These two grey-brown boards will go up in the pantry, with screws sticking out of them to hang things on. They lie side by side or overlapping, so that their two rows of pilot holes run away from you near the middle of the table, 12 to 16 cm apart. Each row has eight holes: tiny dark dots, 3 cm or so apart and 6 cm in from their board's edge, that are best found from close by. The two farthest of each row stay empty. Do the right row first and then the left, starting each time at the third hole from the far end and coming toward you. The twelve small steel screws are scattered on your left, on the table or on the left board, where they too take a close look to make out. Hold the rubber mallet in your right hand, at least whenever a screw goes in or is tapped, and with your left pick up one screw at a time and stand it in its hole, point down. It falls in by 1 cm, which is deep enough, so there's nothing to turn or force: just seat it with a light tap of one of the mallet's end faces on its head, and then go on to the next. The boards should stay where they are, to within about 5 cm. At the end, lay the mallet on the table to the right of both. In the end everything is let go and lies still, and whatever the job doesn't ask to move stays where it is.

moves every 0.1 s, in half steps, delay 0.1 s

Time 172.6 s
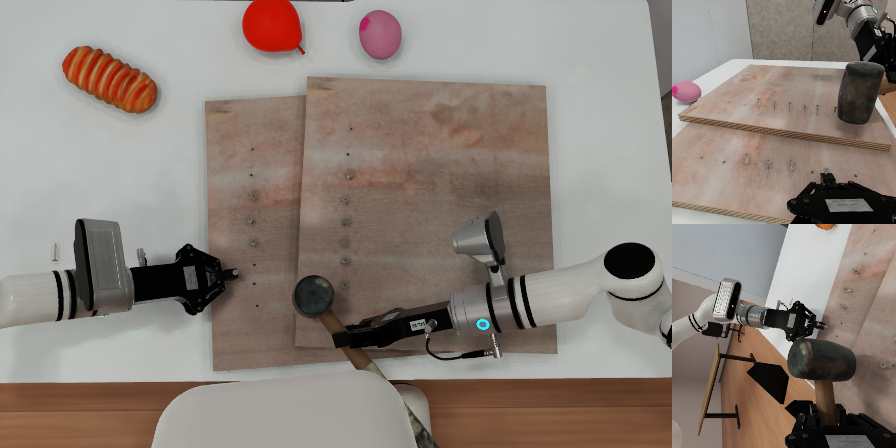C578 R506695258412545483538586533024e599622237 L473711279583552519522500403002e399629228

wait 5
L509502507
L521504514
L526504519
L526504519
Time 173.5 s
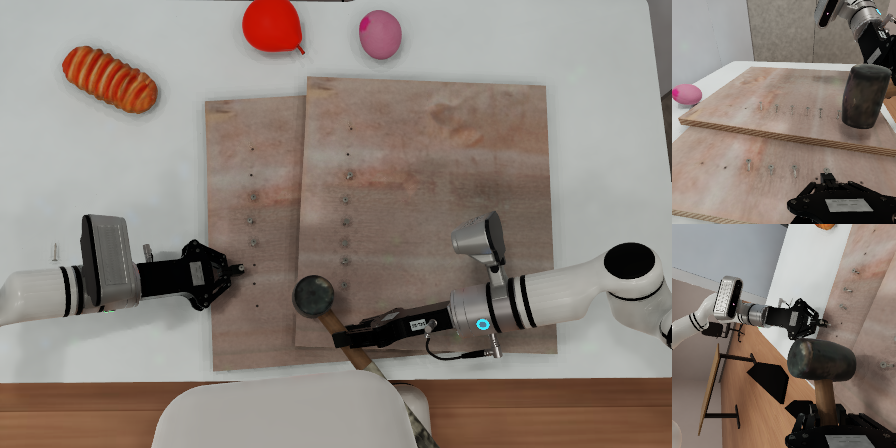C578 R506695258412545483538586533024e599622237 L476711281584551520523500403002e401629229

L515506510
L504506502
L498510500
L500508500
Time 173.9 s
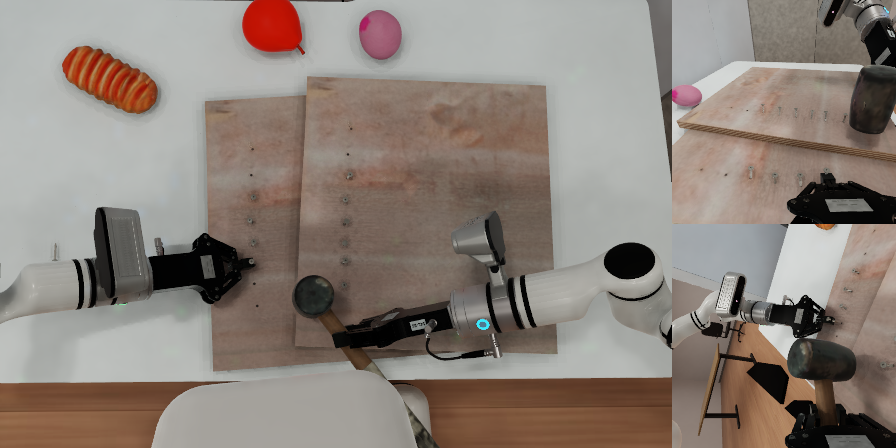C578 R506695258412545483538586533024e599622237 L478712283584551520523500403002e403630231

L502504500
hold
hold
hold
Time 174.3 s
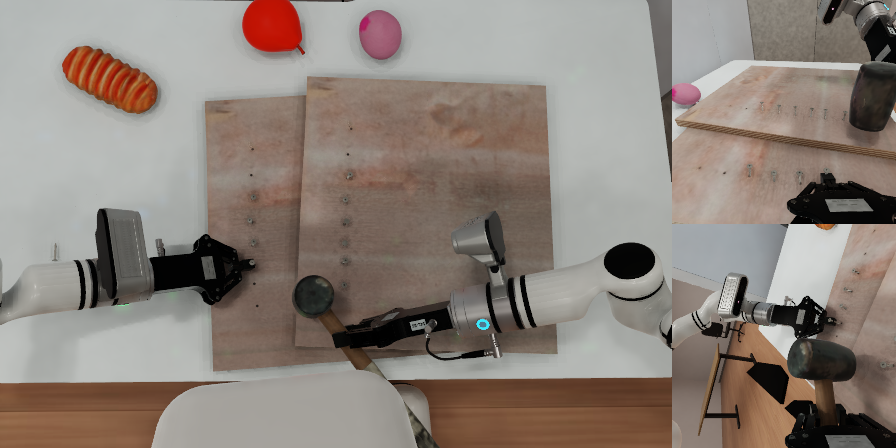C578 R506695258412545483538586533024e599622237 L478712283584551519523500403002e404631232

L500502502
L500504502
L500504500
L500506500
L500506500
